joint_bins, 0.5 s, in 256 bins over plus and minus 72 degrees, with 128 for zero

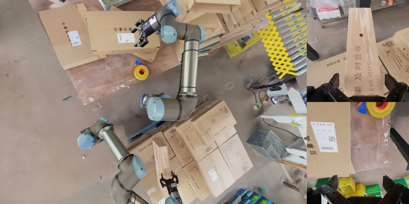R joints 62 -100 92 -72 -54 -107, 467 -247 409, 14 60 -79, -97 24 1, 88. L joints -72 -42 54 -75 -72 34, -572 -87 105, 50 -18 -85, -33 -94 0, 88. Camera 73 -7 1197, -3 -22 -97, -43 -88 21

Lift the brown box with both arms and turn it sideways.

128 128 128 128 128 128 255 128 126 118 140 128 128 255
